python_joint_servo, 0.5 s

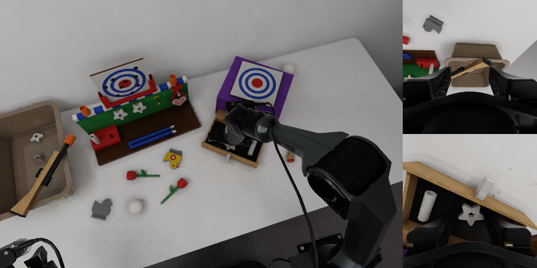R joints 20 118 -72 -8 42 39, 378 -179 23, 12 -4 -99, 24 97 -1, 54. L joints 13 41 -30 -3 46 2, 199 331 209, 61 12 -79, -17 99 2, 55. Camera 130 -7 767, 37 -11 -92, -30 -96 0
right.servo_j([0.355, 2.057, -1.262, -0.131, 0.739, 0.685])
right.gripper.move(0.054)
left.servo_j([0.232, 0.724, -0.527, -0.046, 0.804, 0.042])
left.gripper.move(0.055)

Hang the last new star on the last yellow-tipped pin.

right.servo_j([0.353, 2.053, -1.247, -0.129, 0.707, 0.686])
right.gripper.move(0.049)
left.gripper.move(0.056)
